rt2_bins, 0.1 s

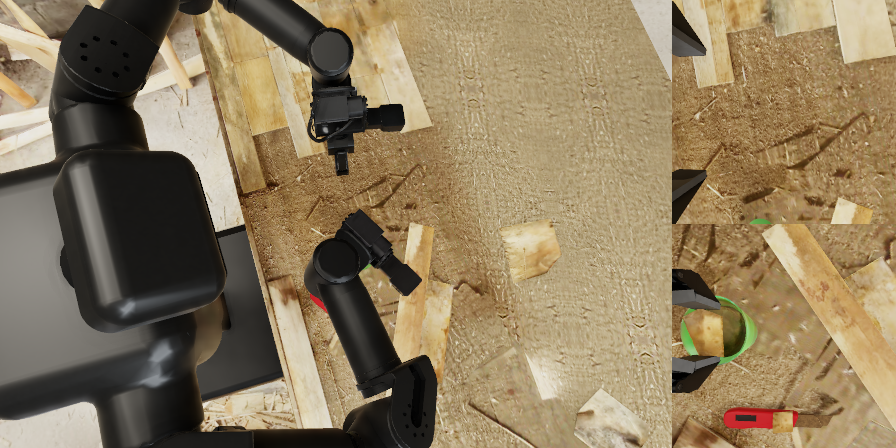R 306 -7 109, 0 0 -100, -87 -50 0, 45. L 324 227 149, 0 0 -100, -17 -98 0, 100. Camera 218 -114 1064, 6 19 -98, 96 -28 0

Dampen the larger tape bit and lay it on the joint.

0 139 111 127 127 128 133 152 128 128 128 128 128 128 16
